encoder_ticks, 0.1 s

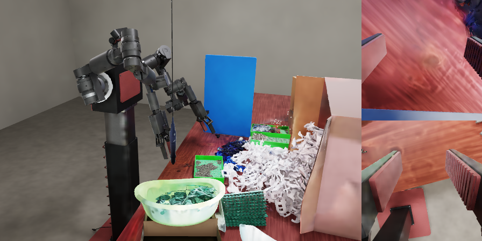R joints 24 46 -20 -120 84 69 112, 360 -272 115, 30 -5 -95, -15 -99 0, 48. L joints 42 105 -57 -95 5 126 -109, 448 194 71, 41 19 -89, 71 -68 19, 84. Camera 935 -1676 848, -32 88 -34, 94 34 0
2323,2576,1826,685,3003,2832,3325,48,2529,3247,1403,968,2099,3480,812,84

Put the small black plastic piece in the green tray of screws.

2328,2644,1814,722,2918,2816,3264,37,2471,3241,1389,1089,2067,3534,768,85
